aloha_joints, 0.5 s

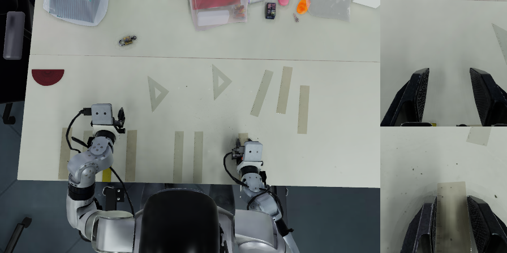R joints 27 -34 9 -45 40 27 -25, 200 -187 10, 81 -3 -59, -4 -100 -1, 30. L joints -10 40 16 -35 -81 69 46, 294 201 69, 77 -2 -63, -2 -100 0, 41. Camera 135 -2 857, 14 -2 -99, -2 -100 2
[-0.182, 0.693, 0.283, -0.614, -1.415, 1.211, 0.798, 0.49, 0.463, -0.601, 0.163, -0.787, 0.698, 0.479, -0.437, 0.36]

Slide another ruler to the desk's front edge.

[-0.182, 0.693, 0.283, -0.614, -1.415, 1.211, 0.798, 0.50, 0.471, -0.604, 0.158, -0.789, 0.707, 0.493, -0.437, 0.54]
